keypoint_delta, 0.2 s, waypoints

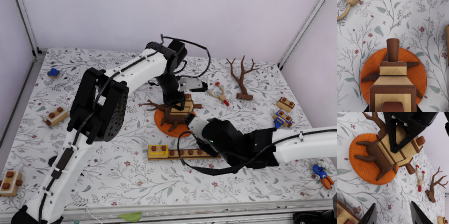R 213 597 436, -19 56 81, 49 -66 57, 49. L 137 613 542, 48 87 4, 9 0 -100, 31. Camera 699, 12 77 63, 99 -15 0

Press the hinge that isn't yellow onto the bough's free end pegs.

R492515483527490524520466512 L501503500497500513499501487
